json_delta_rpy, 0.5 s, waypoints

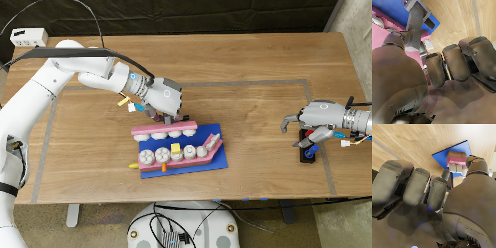R 426 -330 216, -15 32 -94, -91 -42 0, 37, tips -66 -141 228, -62 -188 229, -31 -146 129, -10 -149 126, 9 -156 117. L 505 34 223, 18 2 -98, 7 -100 -1, 15, tips -48 152 215, -48 178 218, -20 149 122, 1 151 118, 20 157 110. Camera 107 0 1036, 42 -2 -91, -6 -100 0

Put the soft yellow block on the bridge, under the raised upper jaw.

{"right": {"position": {"x": 0.6, "y": 0.2, "z": 2.5}, "rotation": {"roll": 0.1, "pitch": -0.4, "yaw": 0.1}, "grip": 0.41, "thumb": {"thumb_x": 0.0, "thumb_y": -0.2, "thumb_z": 0.0}, "index": {"index_x": 0.0, "index_y": 0.1, "index_z": 0.0}, "ring": {"ring_x": -0.1, "ring_y": -0.1, "ring_z": -0.2}}, "left": {"position": {"x": -5.3, "y": -1.0, "z": -1.8}, "rotation": {"roll": 0.0, "pitch": -3.5, "yaw": 0.1}, "grip": 0.00, "index": {"index_x": 0.1, "index_y": -0.1, "index_z": 0.0}}}
